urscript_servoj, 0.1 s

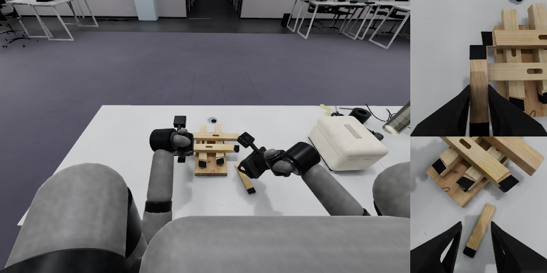R joints 13 40 -17 -149 7 75 -21, 416 -89 88, 41 39 -83, 68 -73 -1, 47. L joints 16 4 -6 -137 16 86 19, 490 148 98, 57 -2 -82, -2 -100 1, 27. Torso joints 640. Base. Camera 63 61 613, 69 0 -72, 0 -100 0
servoj([0.2339, 0.7051, -0.3004, -2.6009, 0.1225, 1.3173, -0.3662]) # right
rq_move(122) # right
servoj([0.2728, 0.0622, -0.1121, -2.3860, 0.2736, 1.5001, 0.3356]) # left
rq_move(177) # left
set_torso([0.640])
set_base([0.000, 0.000, 0.0000])

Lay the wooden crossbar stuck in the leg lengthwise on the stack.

servoj([0.2674, 0.7105, -0.2655, -2.6013, 0.2477, 1.3060, -0.2029]) # right
rq_move(125) # right
servoj([0.2512, -0.0097, -0.1650, -2.3190, 0.1321, 1.4998, 0.3027]) # left
rq_move(214) # left
